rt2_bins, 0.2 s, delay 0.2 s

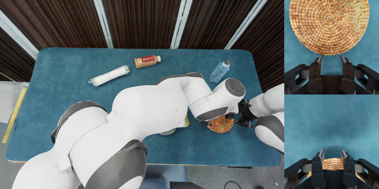R 410 -469 63, -1 3 -100, -100 8 1, 36. L 410 -296 57, -5 -1 -100, -100 6 4, 36. Camera 207 -3 843, 37 1 -93, 3 -100 -1

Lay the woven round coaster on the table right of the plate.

0 129 128 119 128 128 128 148 129 128 119 129 128 127 147
